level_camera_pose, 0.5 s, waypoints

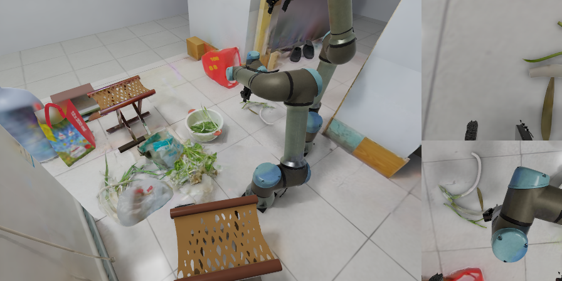R 313 316 1112, -10 98 18, -87 0 -50, 87. L 245 863 1158, 0 100 0, 71 1 71, 32. Camera 1014, 0 74 67, 100 0 0
R578579528490598518413500450087 L561716540500600500571501571032

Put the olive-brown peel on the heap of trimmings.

R578579528490598519413500450087 L579733552500600499576501565032
